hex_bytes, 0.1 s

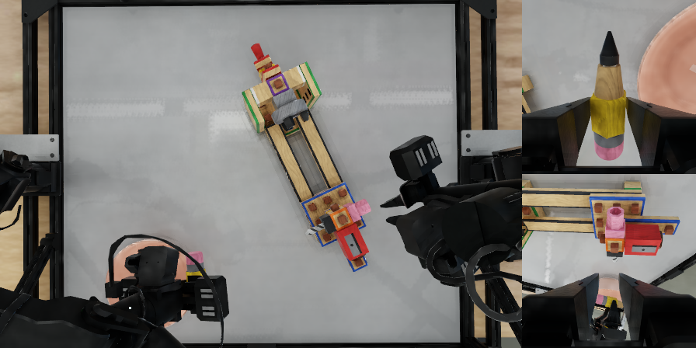R 188 490 -50, -47 88 -12, 40 9 -91, 19. L -118 590 -190, 35 94 0, -93 34 -11, 32. Camera 716, -1 100 1, 100 1 0

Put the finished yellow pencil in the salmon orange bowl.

800800800800800800C3582F94D7E97AD81885CFFF
